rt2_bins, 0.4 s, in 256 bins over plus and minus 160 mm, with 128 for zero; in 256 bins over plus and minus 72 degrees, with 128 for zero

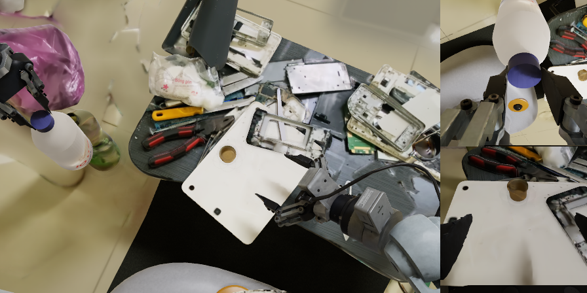R 362 15 384, 27 82 -51, 95 -32 -1, 92. L 287 387 558, -11 -23 -97, 89 -46 0, 31. Camera 125 37 1235, 29 10 -95, 31 -95 0

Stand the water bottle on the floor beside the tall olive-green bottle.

0 129 144 119 124 129 119 0 117 194 107 127 127 129 222
